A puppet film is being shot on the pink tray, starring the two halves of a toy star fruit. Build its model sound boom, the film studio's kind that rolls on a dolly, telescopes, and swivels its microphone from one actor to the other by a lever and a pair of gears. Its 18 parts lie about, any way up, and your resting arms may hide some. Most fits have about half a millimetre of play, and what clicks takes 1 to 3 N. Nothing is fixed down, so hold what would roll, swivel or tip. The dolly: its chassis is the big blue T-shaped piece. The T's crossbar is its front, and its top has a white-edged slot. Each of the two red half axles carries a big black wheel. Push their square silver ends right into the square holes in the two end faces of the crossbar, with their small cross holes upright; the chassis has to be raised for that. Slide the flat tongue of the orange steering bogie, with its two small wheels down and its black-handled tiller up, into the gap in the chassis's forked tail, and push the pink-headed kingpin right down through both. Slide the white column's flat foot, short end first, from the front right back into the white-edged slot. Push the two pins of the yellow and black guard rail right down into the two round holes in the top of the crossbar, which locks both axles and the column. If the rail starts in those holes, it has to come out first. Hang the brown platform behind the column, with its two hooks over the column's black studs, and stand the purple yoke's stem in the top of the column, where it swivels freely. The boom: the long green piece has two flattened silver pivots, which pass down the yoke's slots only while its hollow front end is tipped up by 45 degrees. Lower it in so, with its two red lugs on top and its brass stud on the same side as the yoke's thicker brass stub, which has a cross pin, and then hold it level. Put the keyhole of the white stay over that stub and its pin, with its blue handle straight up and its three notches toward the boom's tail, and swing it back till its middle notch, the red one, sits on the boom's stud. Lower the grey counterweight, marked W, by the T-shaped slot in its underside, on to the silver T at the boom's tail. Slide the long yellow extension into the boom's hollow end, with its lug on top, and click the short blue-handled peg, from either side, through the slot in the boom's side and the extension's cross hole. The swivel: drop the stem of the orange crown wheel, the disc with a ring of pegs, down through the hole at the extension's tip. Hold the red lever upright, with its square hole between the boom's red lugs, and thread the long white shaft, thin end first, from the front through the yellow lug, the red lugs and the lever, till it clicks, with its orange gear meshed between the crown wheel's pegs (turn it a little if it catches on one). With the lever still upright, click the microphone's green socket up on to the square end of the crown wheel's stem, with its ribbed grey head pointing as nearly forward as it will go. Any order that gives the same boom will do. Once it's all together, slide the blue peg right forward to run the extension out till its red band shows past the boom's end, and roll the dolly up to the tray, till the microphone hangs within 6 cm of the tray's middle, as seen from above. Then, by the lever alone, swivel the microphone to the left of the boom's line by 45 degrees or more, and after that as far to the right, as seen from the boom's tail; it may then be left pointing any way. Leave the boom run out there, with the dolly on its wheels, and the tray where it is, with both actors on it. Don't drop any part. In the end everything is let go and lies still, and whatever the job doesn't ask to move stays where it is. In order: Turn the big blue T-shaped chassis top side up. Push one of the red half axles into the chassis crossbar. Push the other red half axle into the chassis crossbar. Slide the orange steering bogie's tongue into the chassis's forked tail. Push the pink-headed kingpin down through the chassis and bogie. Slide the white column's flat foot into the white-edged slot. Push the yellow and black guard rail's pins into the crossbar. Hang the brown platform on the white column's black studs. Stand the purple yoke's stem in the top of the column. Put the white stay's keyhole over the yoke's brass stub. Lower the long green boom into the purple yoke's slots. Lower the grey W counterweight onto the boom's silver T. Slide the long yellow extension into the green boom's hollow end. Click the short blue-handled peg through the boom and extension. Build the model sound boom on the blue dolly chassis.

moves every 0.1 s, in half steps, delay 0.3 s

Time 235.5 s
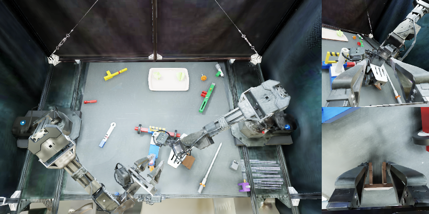C566 R520743298495600503551500586032 L498697287563496578566449445050

R497464501
R494456498
R490460493498500506490
R487470494498502506490
R486478492497500507490
R486480492497500507490
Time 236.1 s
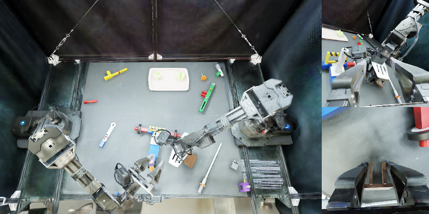C566 R522740299498600504551497586032 L498697287563496578566449445050

R486480492498500506490
R488482493498500506490
R490486493
R493492495
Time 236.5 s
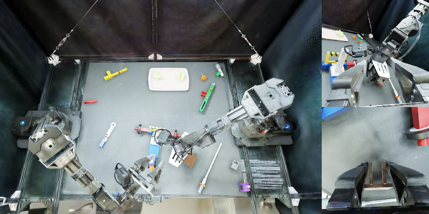C566 R522739299497600504551498586032 L498697287563496578566449445050

R495494496
hold
hold
hold
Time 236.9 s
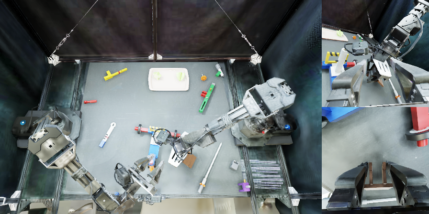C566 R521737299495600504551499586032 L498697287563496578566449445050

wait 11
R500488500494498498490
R500476500491496496490
R499468502487496494490
R498466504487496494490
R499466502476492494490
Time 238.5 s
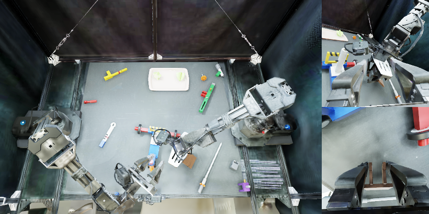C566 R521736298495600502550500587032 L498697287563496578566449445050

R501466498466486494490
R496468498459486495490
R494468499456486496490
R491468496454486500490
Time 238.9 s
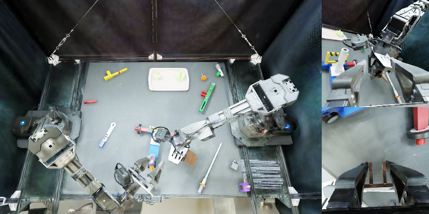C566 R521731298499600493546507589032 L498697287563496578566449445050

R490468493455488503490
R487468494456490507490
R488470493454488511490
R487472494455490513490
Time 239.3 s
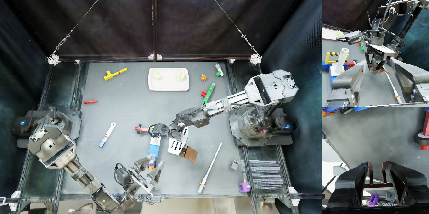C566 R520726298503595469535528589032 L498697287563496578566449445050

R490476493457492514490
R494482493456494516490
R496484494458494517490
R493486495459498519490
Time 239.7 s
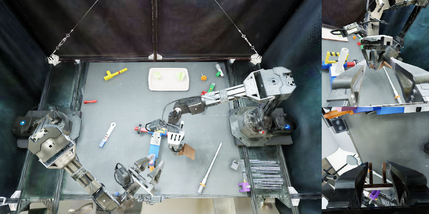C566 R516718297498582443522556580032 L498697287563496578566449445050

R493486495459498519490
R494486493460500522490
R493486495461502525490
R493486497464506528490
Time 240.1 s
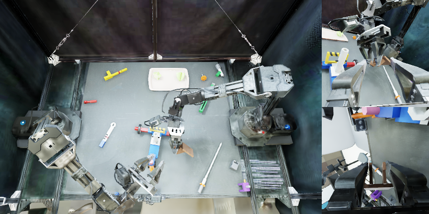C566 R513713296490566425508575565032 L498697287563496578566449445050

R491486496466508529490
R490486498468510530490
R488486497469512530490
R490486498473514532490
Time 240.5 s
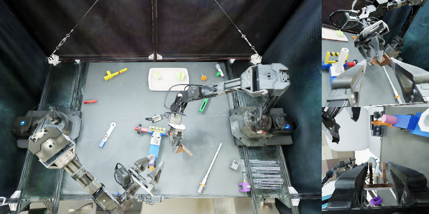C566 R511709295479546414491587549032 L498697287563496578566449445050

R489486500475516533490
R489486500479518534490
R489486500480518535490
R488486502483520534490
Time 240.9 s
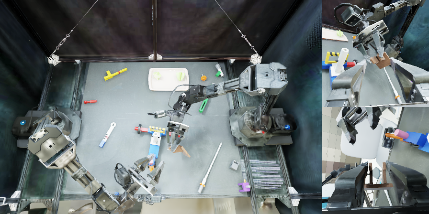C566 R508704295466527410473589537032 L498697287563496578566449445050

R489488500486522533490
R489488500489524535490
R491488496494524534490
R493490497496524533490
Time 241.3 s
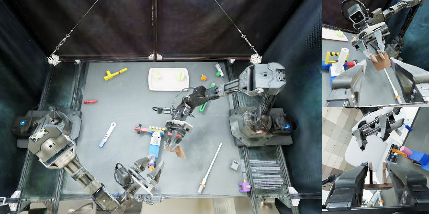C566 R506700295454511412456584533032 L498697287563496578566449445050

R493490497499524532490
R495492496501526533490
R493492497504526532490
R492490499504522526490
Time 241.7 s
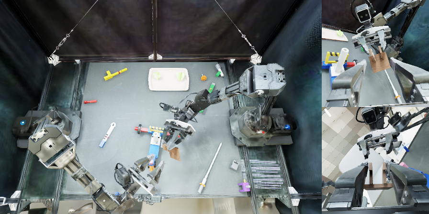C566 R502695296440494420440569540032 L498697287563496578566449445050

R489490500504520517490
R489488500503516514490
R497494497501510507490
hold
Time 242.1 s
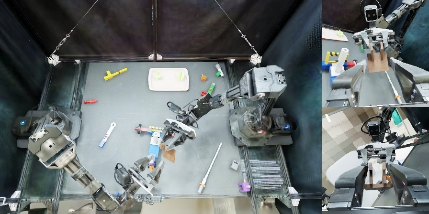C566 R500691295432484429434554552032 L498697287563496578566449445050

R507506499
R506508501
R507508499
R505506498
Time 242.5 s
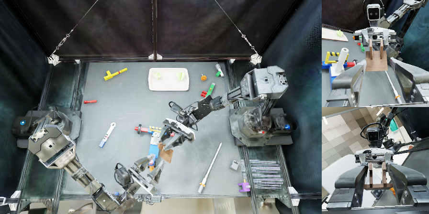C566 R498689295429481433434550556032 L498697287563496578566449445050

R503504497
hold
hold
hold
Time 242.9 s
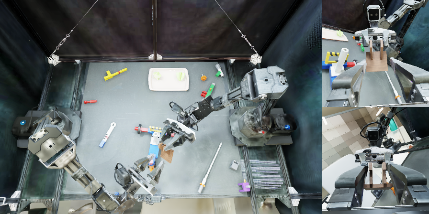C566 R499690295428481433434550556032 L498697287563496578566449445050

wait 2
L511500516
L519500526501502503500
L520500528
L518494529
L516492524
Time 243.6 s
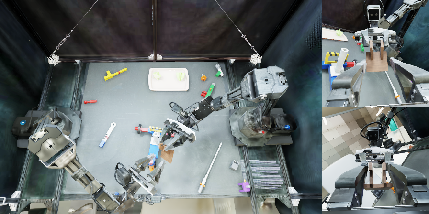C566 R499690295428481433434550556032 L498697287563497577565449444050

L513490521
L509488515
L508486512
L508486512
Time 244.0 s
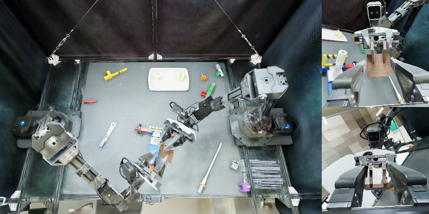C566 R499690295428481433434550556032 L502698292563497577566450444050

L510486517
L509486519
L508486517
L504484511
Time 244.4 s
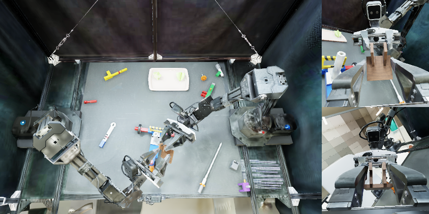C566 R499690295428481433434550556032 L503698293564497577566451444050

L501486507
L498486504
L498484504
L499488502
